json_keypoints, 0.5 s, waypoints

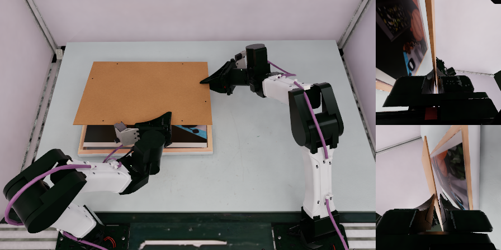R 481 -24 109, 34 86 -38, -34 -27 -90, 13. L 330 98 146, 98 -1 -20, 20 -3 98, 3. Camera -163 20 942, 50 2 -87, 0 -100 -2
{"right": {"points": [440.7, -127.1, 154.8, 486.9, -19.5, 123.6, 475.4, -28.4, 93.7]}, "left": {"points": [212.9, 98.8, 170.1, 332.7, 97.1, 156.8, 328.1, 97.9, 134.6]}}

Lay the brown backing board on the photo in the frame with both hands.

{"right": {"points": [440.1, -121.8, 148.7, 483.9, -14.1, 114.9, 472.8, -23.1, 86.7]}, "left": {"points": [211.0, 102.4, 161.9, 330.2, 102.4, 145.0, 325.8, 103.2, 125.5]}}
